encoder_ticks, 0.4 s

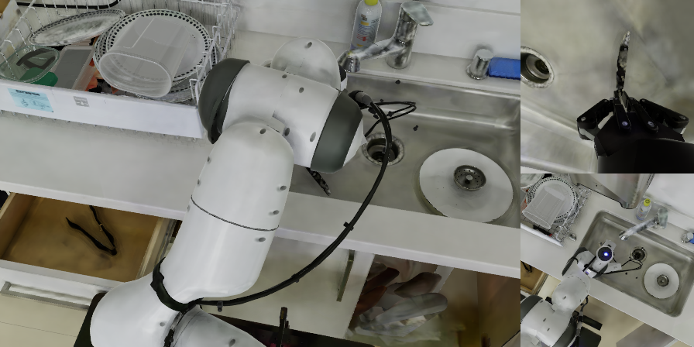R joints -16 47 7 -105 4 157 -58, 642 -90 64, 10 10 -99, -66 75 1, 15. Camera -194 -134 1155, 57 11 -81, 18 -98 0
1864,2579,2127,849,2089,3837,1393,15

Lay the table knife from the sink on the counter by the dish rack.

1835,2439,2163,749,2082,3786,1300,0
